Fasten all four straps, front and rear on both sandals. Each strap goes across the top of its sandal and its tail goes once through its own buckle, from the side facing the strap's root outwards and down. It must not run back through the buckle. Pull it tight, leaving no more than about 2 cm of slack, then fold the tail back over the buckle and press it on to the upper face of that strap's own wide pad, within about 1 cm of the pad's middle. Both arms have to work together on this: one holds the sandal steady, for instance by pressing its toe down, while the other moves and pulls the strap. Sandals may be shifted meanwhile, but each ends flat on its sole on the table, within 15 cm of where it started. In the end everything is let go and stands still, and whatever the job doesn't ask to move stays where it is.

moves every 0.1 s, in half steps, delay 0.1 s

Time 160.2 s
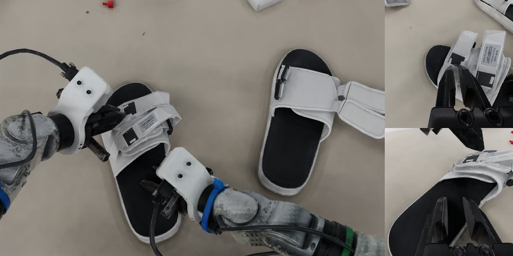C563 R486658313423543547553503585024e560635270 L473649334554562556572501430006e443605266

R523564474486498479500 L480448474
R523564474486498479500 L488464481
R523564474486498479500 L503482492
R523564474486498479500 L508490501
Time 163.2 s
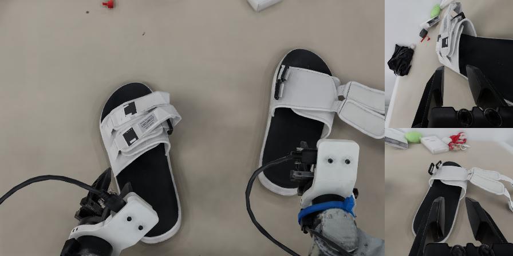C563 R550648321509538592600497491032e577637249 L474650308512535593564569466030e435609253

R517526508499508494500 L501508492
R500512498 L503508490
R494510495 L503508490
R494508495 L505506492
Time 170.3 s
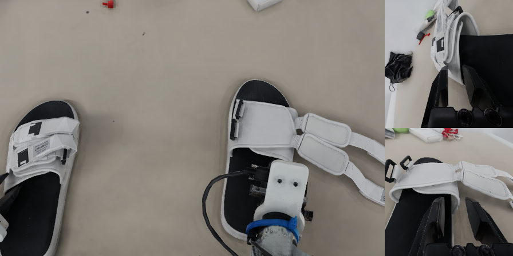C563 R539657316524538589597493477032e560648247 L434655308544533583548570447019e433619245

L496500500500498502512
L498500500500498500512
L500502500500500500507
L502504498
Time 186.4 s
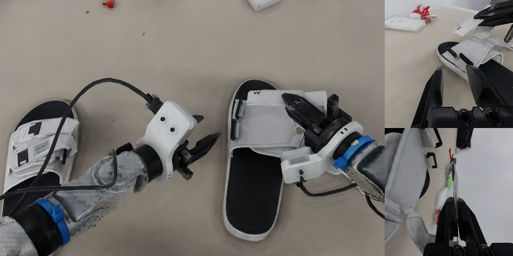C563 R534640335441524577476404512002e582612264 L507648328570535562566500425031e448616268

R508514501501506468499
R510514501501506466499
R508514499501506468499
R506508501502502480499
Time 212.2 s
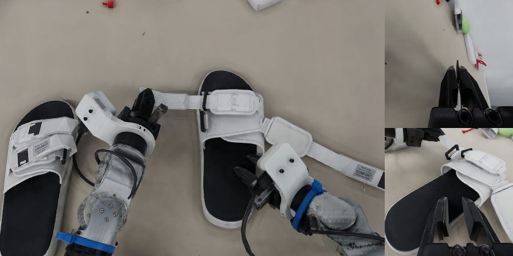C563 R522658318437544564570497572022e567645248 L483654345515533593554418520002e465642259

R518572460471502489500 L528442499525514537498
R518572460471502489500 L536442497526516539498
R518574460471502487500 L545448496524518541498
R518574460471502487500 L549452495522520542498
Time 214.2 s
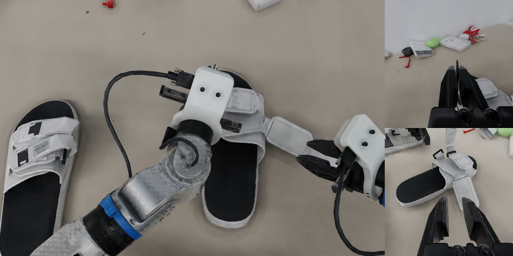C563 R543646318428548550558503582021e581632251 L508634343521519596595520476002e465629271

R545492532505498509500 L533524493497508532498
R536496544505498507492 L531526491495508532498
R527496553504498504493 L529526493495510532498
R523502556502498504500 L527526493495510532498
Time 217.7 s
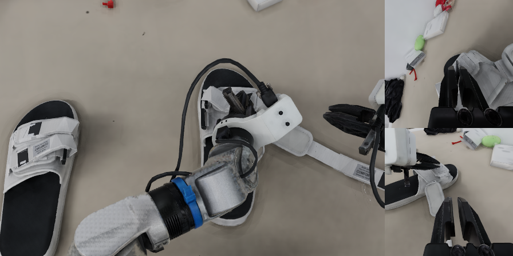C563 R552644332424540551557503582008e577628262 L521648342515542589555572457002e481619276

L491496513500488498498
L493494509502492498514
L497494508
L500494504
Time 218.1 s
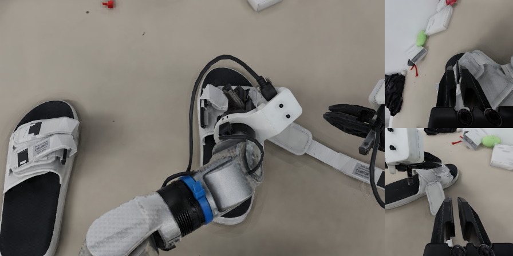C563 R552644332424540551557503582008e577628262 L520648344510542590557572460010e484619276

L500494502500498500495
L500490496
L499486492
L500480478
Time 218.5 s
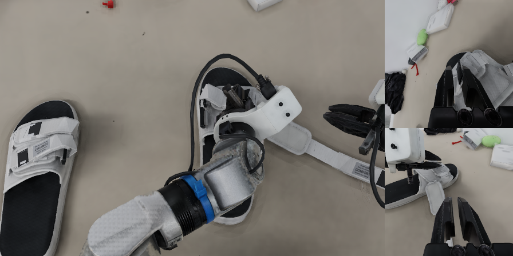C563 R552644332424540551557503582008e577628262 L519648344508543590558572461009e484619276

L501478468
L500472458
L499466452500504496500
L488466457495508485506
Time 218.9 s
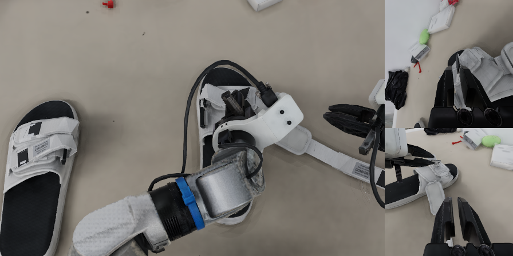C563 R552644332424540551557503582008e577628262 L518644338508542590557572461009e479619277

L479470464490512475506
R492498503500498498500 L468480475484518462508
R483498504498496496500 L466490479478524454505
R457494512495492489500 L463494484475526445506
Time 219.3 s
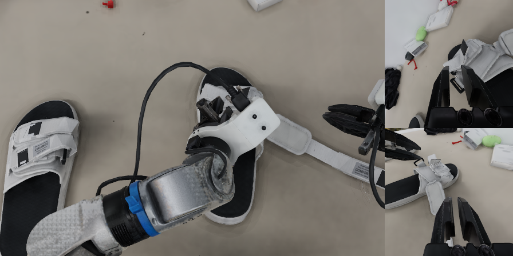C563 R551643332424541551557503582008e577627263 L511642334519548586564560453017e467620275

R436492520491490485500 L469492485476528441500
R411494526486488479500 L467488489478528440506
R401500529482486474500 L463484490480528440500
R397506530482488474500 L456482496480526440506
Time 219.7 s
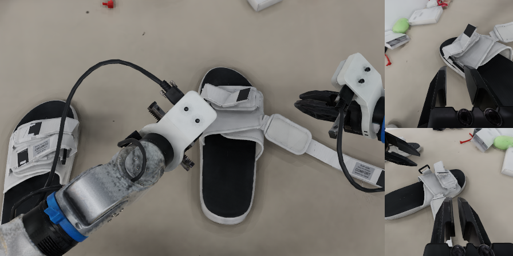C563 R538640336424549542550502587008e572624270 L501645331546552572570528435024e451621268

R403514531482492476500 L452482497480524442505
R444518519488498483500 L470480501488514461500
R483516508493500489500 L485480505498506480500
R504510504499502494500 L498484502503502490500
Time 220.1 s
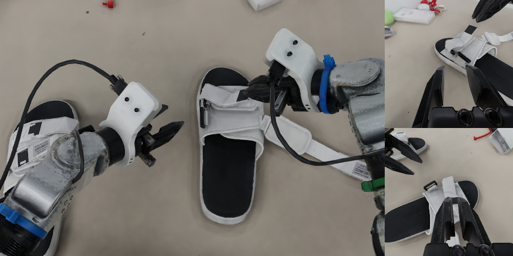C563 R523641340427560533544504590008e561618279 L494645331567544560566502425030e445622263

R498500504 L498486504503500494500
R496496504 L498488504
R494496503 L496488504
R496494502 L500490502
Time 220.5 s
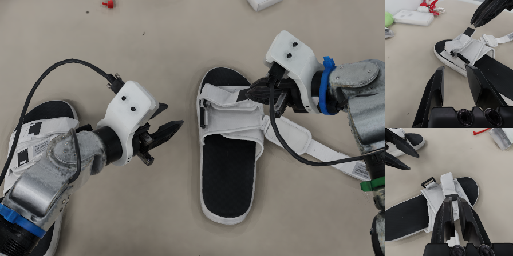C563 R523642340428561533545504589008e561618279 L493644331568543560566500425030e445622263

R498496502 L500492502
L502496500
hold
hold
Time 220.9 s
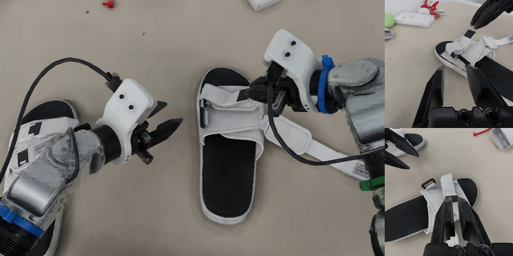C563 R523641341428561533545503589008e561618279 L493643331568542560566500425030e445622263

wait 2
R506502499500490500500 L520506478496500504500
R512504499500482500500 L538514457493500507500
R516506498500478500500 L547520446489500511500
R514510497498484500500 L548526442489500511493
R510514497498488500500 L550530439489500513493
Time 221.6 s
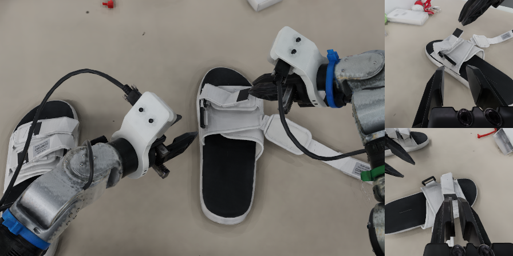C563 R524641341426561528537502593008e560616281 L500644325567546559566500425028e444622262

R506512497498492500500 L550528443489502511500
R504510496 L547536454489502509500
R502506496 L542546464491500509500
R500504498 L534556483493500507500
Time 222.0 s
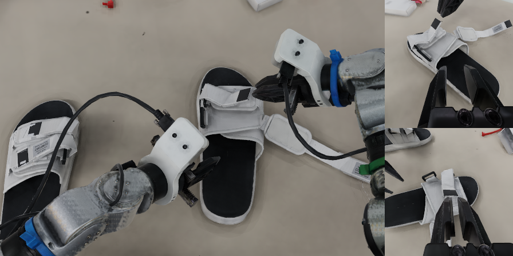C563 R525642341425561525533503594008e558614281 L507647317564552557566500425023e446624263

R500504498 L524562500495500506500
R500504498 L509568509
L501570506
R498502500 L494566497
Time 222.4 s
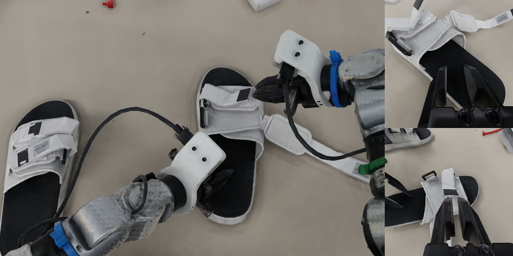C563 R525643341425562524533503595008e558614282 L513658316563554555566499425023e451629263

R496502500 L489564491
R496504500 L484572482495502508500
R496502500 L484572478491500511500
R492506501 L482568476487500515500
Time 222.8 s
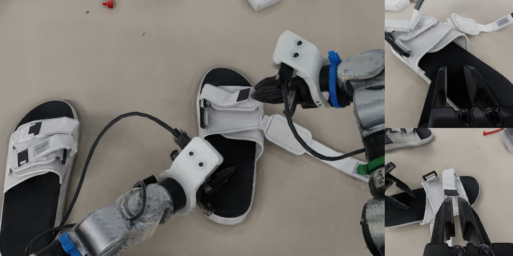C563 R525643341425562524532503595008e557614282 L514659318567545559566500425023e451632261

R488510503 L482568474482500518500
R487512507 L482568474482500518500
R491510509 L480568474482500518500
R493510509 L480568474482500518500
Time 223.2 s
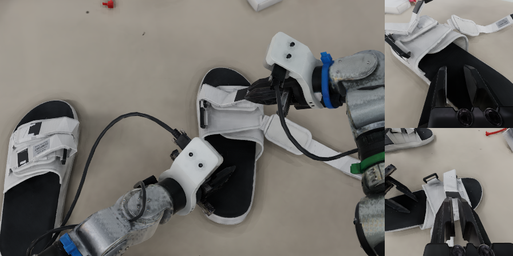C563 R522644341424561523531504595008e555614282 L514659319568544559566501425023e451633261

R493510507 L480568474482500518500
R493510507 L480568474482498518500
R493510509 L480568474482498518500
R495508508 L480568474482498518500
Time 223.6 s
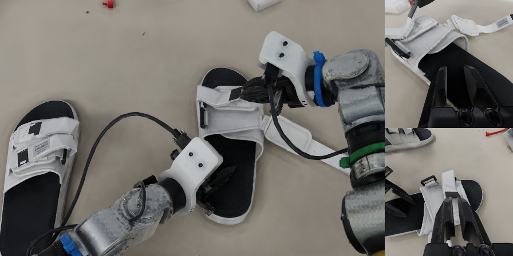C563 R521645342424561523531503595008e552612283 L514659319568544559565501424023e451633261

R502506504 L481568472482498518500
R502502504 L481568472482498518500
L480568474482500518500
L481568472482500518500
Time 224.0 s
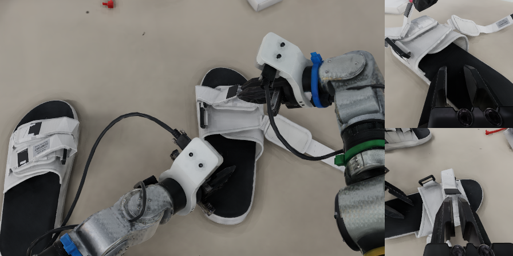C563 R520646342425562524532503595008e550611284 L514659319568544559566501425023e451633261

L481568472482500518500
L480568474482500518500
L480568474482500518500
L481568472482500518500
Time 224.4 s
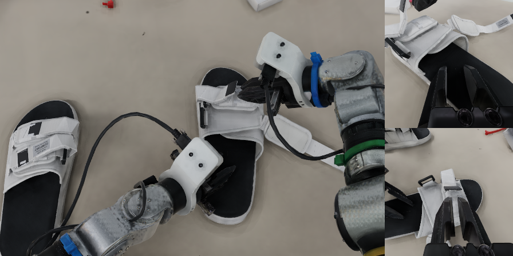C563 R520646343425562524532503595008e550611284 L514659319568544559566501424023e451633261

L480568474482498518500
L481568472482498518500
L480568474482498518500
R502490498500516502500 L481568472482500518500
R506480499502530502500 L481568472480500518500
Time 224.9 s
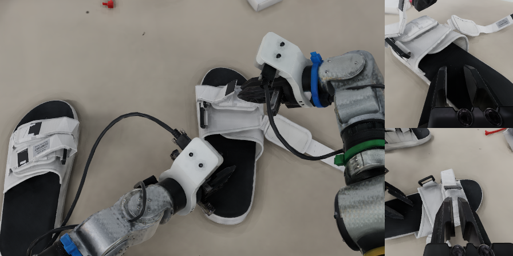C563 R521646343426562526534503594008e551612283 L514659319568544559566501425023e451633261

R491462493502528504500 L481568472480500518500
R474454496501522506500 L481568472480500518500
R478470502500516504500 L481568472482500516500
R476486504498510502500 L481568472482500516500
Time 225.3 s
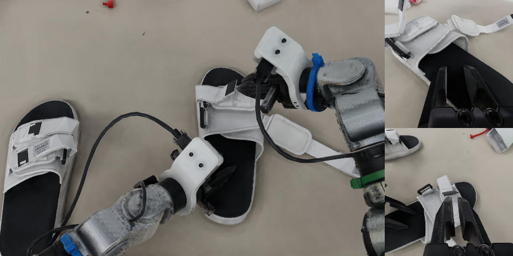C563 R520641343430561538548501588008e559618280 L514659319568544559566501425023e451633261

R477502506498506502500 L480568474482498518500
R479512506 L480568474482498518500
R496524504 L481568472480500518500
R506526503 L481568472480500518500
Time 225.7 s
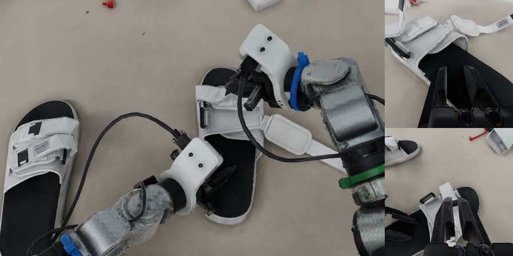C563 R516642344431560539551502586008e556618281 L514659319568543559566501425023e451633261

R514528501 L481568472480500518500
R516528500 L481568472480500518500
R516530500 L481568472480500518500
R518530498 L481568472482498518500
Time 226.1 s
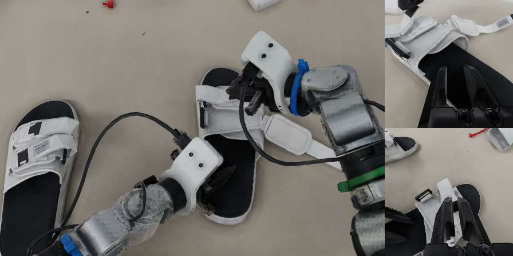C563 R517645344430560540551503586008e556620280 L514659319568544559566501424023e451633261

R517532496 L481568472482498516500
R515534493 L481568472480498516500
R515532493 L481568472480500518500
R515532493 L481568472480500518500
